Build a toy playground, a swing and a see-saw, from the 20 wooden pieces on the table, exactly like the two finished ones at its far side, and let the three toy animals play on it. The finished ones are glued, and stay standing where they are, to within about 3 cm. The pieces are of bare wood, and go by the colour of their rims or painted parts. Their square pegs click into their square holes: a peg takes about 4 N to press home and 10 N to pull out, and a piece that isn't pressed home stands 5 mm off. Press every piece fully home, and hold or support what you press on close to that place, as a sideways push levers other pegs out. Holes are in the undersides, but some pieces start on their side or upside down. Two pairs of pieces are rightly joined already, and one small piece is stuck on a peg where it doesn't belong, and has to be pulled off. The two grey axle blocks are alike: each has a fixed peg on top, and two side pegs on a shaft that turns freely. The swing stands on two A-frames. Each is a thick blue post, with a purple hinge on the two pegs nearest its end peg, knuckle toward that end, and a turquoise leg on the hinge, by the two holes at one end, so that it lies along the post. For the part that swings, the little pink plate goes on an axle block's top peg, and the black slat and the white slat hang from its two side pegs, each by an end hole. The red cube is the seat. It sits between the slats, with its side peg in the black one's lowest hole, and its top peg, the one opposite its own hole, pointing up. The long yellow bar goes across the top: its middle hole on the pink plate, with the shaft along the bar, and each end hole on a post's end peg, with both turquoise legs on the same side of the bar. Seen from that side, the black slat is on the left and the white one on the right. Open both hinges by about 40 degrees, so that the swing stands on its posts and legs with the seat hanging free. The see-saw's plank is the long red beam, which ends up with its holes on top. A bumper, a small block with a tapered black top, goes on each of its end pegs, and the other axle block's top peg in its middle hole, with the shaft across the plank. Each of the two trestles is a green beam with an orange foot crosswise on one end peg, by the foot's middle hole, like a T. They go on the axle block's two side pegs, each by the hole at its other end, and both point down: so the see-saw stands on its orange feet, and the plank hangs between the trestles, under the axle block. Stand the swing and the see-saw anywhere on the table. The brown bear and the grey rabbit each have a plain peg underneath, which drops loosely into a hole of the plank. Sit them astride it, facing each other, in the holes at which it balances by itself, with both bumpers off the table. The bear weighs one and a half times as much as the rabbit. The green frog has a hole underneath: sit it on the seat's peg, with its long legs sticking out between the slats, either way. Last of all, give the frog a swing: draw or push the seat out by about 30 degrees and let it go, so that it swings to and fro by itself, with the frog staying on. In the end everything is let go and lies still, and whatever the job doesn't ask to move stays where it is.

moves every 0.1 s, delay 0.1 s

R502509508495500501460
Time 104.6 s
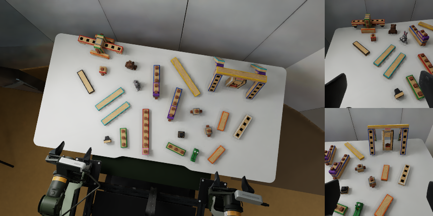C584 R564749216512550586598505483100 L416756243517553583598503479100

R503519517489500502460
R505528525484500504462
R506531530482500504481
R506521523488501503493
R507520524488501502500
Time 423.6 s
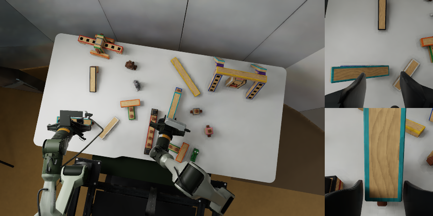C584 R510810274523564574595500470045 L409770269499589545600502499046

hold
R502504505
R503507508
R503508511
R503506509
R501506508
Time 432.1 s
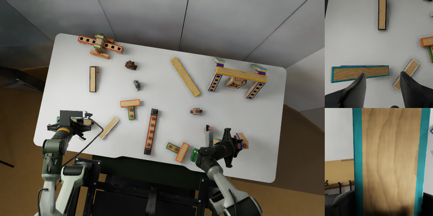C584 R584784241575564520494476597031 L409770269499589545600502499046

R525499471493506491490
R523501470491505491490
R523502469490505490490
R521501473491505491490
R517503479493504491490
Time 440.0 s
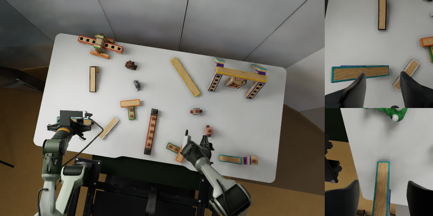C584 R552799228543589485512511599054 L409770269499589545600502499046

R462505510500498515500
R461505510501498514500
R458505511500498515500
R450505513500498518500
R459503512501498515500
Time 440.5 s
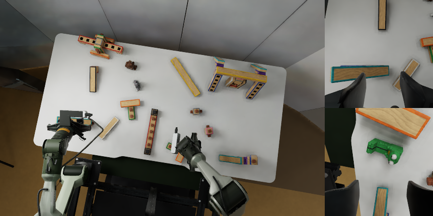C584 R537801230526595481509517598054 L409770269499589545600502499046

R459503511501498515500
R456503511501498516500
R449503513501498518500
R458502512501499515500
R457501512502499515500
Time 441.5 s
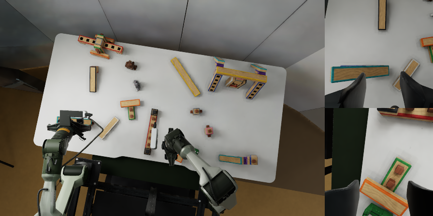C584 R507803233492597476499524597054 L409770269499589545600502499046

R449500515502499517500
R458499513503500514500
R458498514504501514500
R455499515504501515500
R450499517503500517500
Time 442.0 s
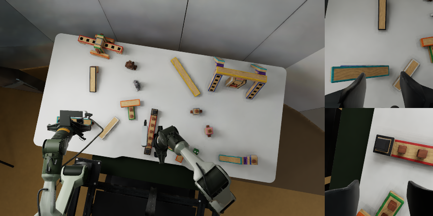C584 R492804235476594474495525597054 L409770269499589545600502499046

R459498515503500514500
R459498517504501514500
R456498517504502514500
R451499519505502515500
R460498517505502512500
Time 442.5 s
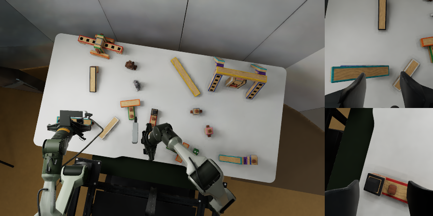C584 R474805239458587473491525596054 L409770269499589545600502499046

R460497518505503513500
R458497520505504514500
R452498522505504515500
R462498519506503512500
R462497520506504512500
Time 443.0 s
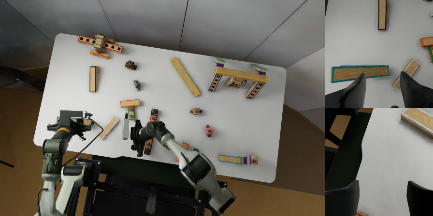C584 R461806243445580476490522597054 L409770269499589545600502499046

R460497522506504513500
R454497525507505514500
R463497522506505511500
R464497522507505511500
R461497524507506512500
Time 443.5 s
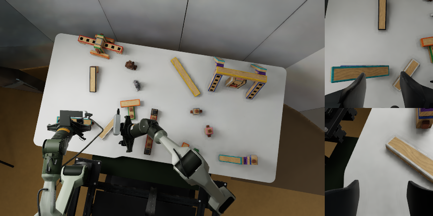C584 R445807249432571482491517598054 L409770269499589545600502499046

R456497528508507514500
R466496523507506511500
R466496524507506510500
R464496526507507511500
R462496527508507512500
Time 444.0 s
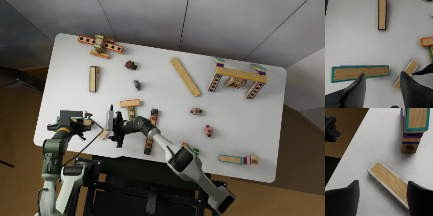C584 R431809256422561490495511599054 L409770269499589545600502499046

R468496524507507510500
R473497520506506508500
R477497517506505506500
R480497515505504505500
R483497513505504504500
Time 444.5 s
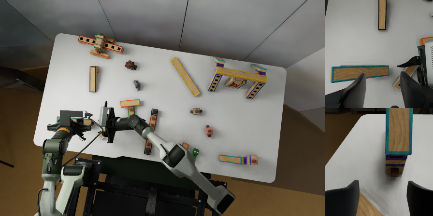C584 R422810262416554496499506600054 L409770269499589545600502499046

R486496512504504504500
R487496511504504503500
R488495511504504503500
R489495511504503503500
R489495511504503503500
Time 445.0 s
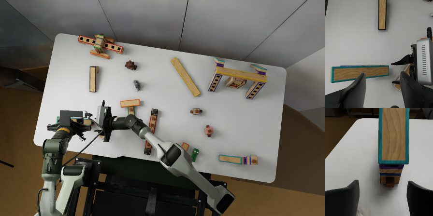C584 R417811263414550499501504600054 L409770269499589545600502499046

R491495510504503502500
R494494508503503501500
R496494507503503501500
R496493507503503501500
R497493508503502501500
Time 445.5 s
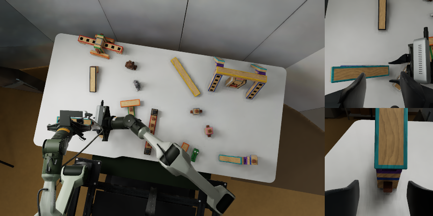C584 R415812264413549500502503600054 L409770269499589545600502499046

R497494507503502501500
R498495506
R499497504
R499497502
R499498501
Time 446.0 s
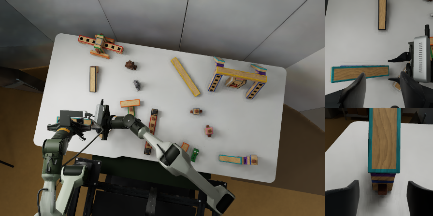C584 R415811266413549503504501600054 L409770269499589545600502499046

R499498500
hold
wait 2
R494503500500500500494
R490505500500500500494
R488507500
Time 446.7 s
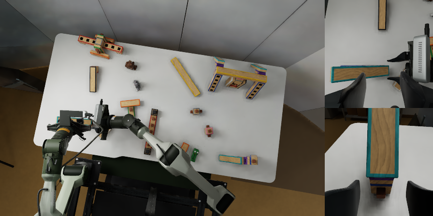C584 R413810267412548503504500600051 L409770269499589545600502499046

R493509499
R495509499
R495508500
R494508500
R493508500
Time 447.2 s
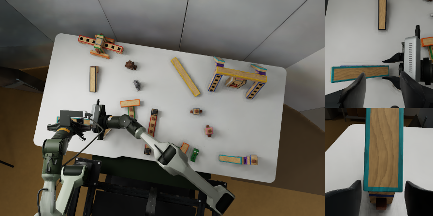C584 R409812266412547503503500600049 L409770269499589545600502499046

R493509499
R495508499
R498507500
R500505500
R502504501
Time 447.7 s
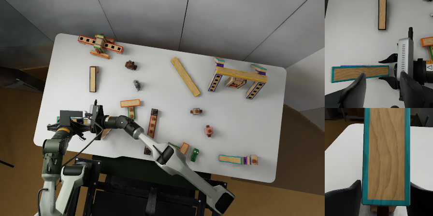C584 R407813266412548503504500600049 L409770269499589545600502499046

R502504501
R502504501
R502504500
R501503500
R501502500
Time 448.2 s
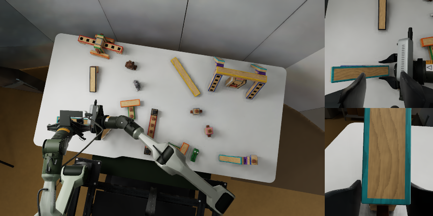C584 R407813266412548503503500600049 L409770269499589545600502499046

R501502501
R501502500
hold
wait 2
R500500501499500500460
R500500500499500500460
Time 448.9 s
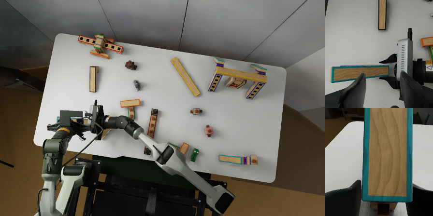C584 R407814266413549503503500600042 L409770269499589545600502499046

R500499501500500500464
R500499501500500500469
R500499501500500500469
R500499501500500501469
hold
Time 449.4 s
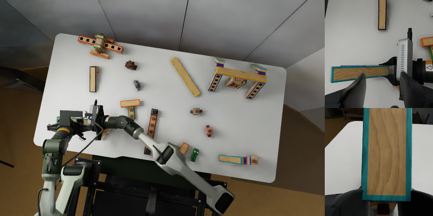C584 R407814266413549503503500600031 L409770269499589545600502499046

hold
hold
hold
R502486501
R503473502
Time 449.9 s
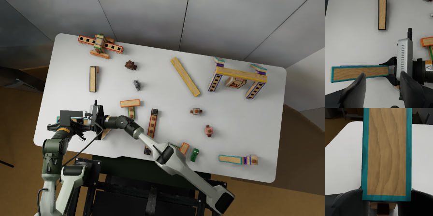C584 R407814266413549503504501600031 L409770269499589545600502499046

R516459512500503499490
R527446523500506500490
R538440533500508500490
R544441540501510501490
R542451536501509501490
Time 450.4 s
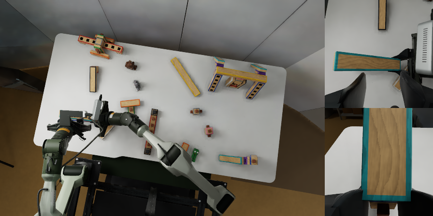C584 R417803272414551507510502599031 L409770269499589545600502499046

R538461529501508501490
R534466525501507501490
R522473514501504501490
R522473514501504501490
R526471516501505501490
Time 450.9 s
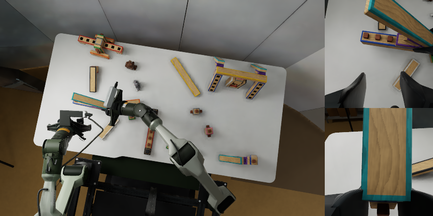C584 R432792285416552517522503598031 L409770269499589545600502499046

R532470518501506501490
R525473515501505501490
R528474513503503499490
R532475512504501497490
R537474509505500495490
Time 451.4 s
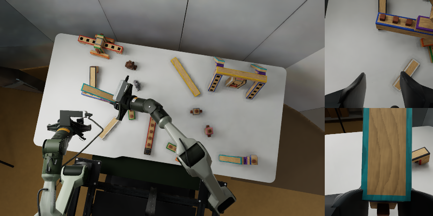C584 R444786292419554523529502596031 L409770269499589545600502499046

R527477505504499497490
R530479504505498493490
R534481502507495490490
R536482499507494488490
R539482500507494487490
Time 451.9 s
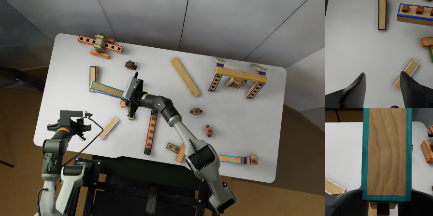C584 R458781294425561524525492597031 L409770269499589545600502499046

R543483503507496486490
R544485504507497485490
R545487504507498484490
R546488504506498484490
R547488505506499484490
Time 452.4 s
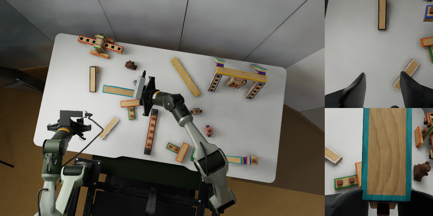C584 R475779296437574525515481597031 L409770269499589545600502499046

R533489504505499489490
R533490504504500489490
R537490504504501488490
R543490504505502486490
R534490504504502490490
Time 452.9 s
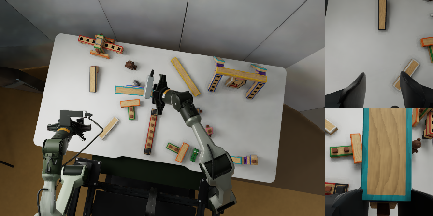C584 R489778297450582527510475596031 L409770269499589545600502499046

R536491505504502489490
R539491504503503488490
R545492503503503486490
R535491502503503489490
R536492502503503489490
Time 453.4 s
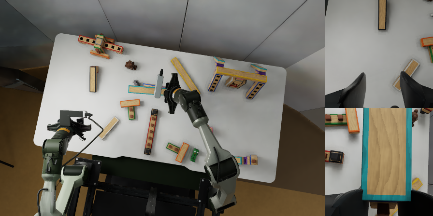C584 R504778299465589530508471595031 L409770269499589545600502499046

R539492501503504487490
R545493500503504485490
R536493501502503489490
R538493500502504489490
R540493498501504488490
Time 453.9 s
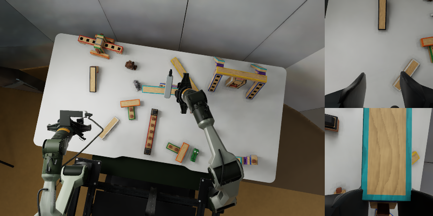C584 R520778299482593531506469595031 L409770269499589545600502499046

R545493497501505485490
R537493498502504488490
R538494496501504488490
R540494495501504487490
R546495493500505485490
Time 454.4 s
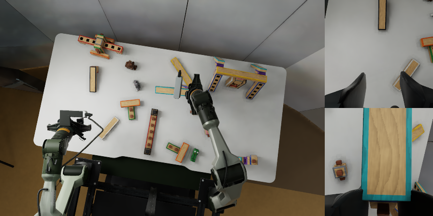C584 R535778297500595530504470595031 L409770269499589545600502499046

R537494495501504488490
R537494493500504488490
R539495491499504487490
R545495488499505485490
R536495491499504488490
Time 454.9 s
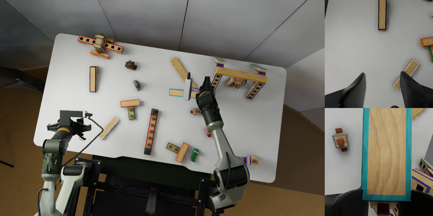C584 R550779294517595527503472596031 L409770269499589545600502499046

R537495490499504487490
R539495488498504486490
R544496485497504484490
R534494488498503487490
R531494488498503488490
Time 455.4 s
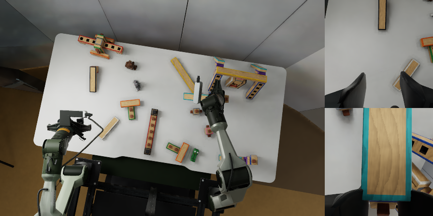C584 R564781289534592521503477597031 L409770269499589545600502499046

R529494488498503489490
R532495486498503487490
R536495484497503486490
R540496481495503484490
R543496479494503483490
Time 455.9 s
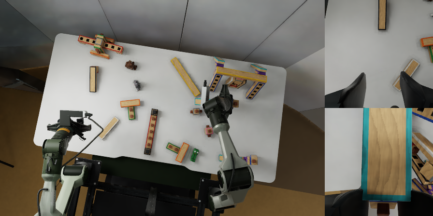C584 R574782285546587516502481598031 L409770269499589545600502499046

R541496479494503483490
R540497478493502482490
R537498479493502483490
R534499480493501484490
R526498485494501488490
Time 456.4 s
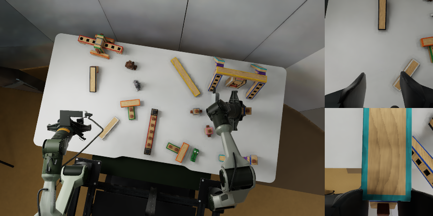C584 R589783276564577506502491600031 L409770269499589545600502499046

R519503488495501490490
R514506491496501492490
R512508492496500493490
R511507493497500493490
R510505494497500494490
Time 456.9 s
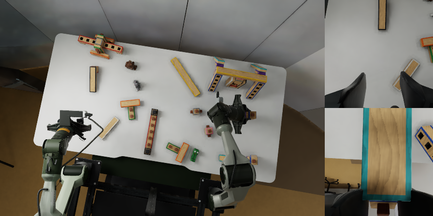C584 R593786272569572501502497600031 L409770269499589545600502499046

R509505496498500495490
R509504496498499495490
R509504496498499495490
R508503497498499496490
R506501499499499496490
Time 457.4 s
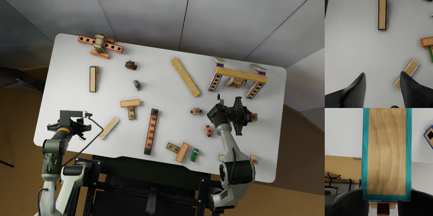C584 R595789270572570498502500600031 L409770269499589545600502499046

R505500500500499497490
R504499500
R503498501
R503498500
R503498500
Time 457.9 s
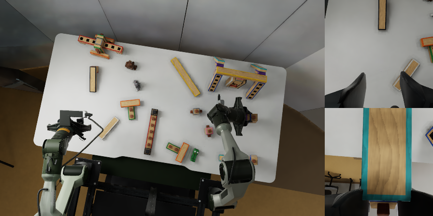C584 R596789270572569498502500600031 L409770269499589545600502499046

R503498500
R502498500
hold
hold
hold
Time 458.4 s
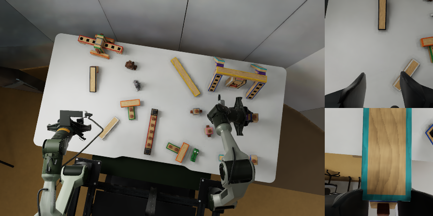C584 R597789271573568499501500600031 L409770269499589545600502499046

hold
R500502501
R500505502
R501507502500501500490
R501508503500502500490
R500505503
R500502504
R499501504
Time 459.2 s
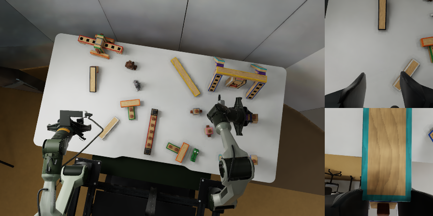C584 R597791270574568498503501600031 L409770269499589545600502499046

R499501503
R499500503
R499500503
R499500502
hold
hold
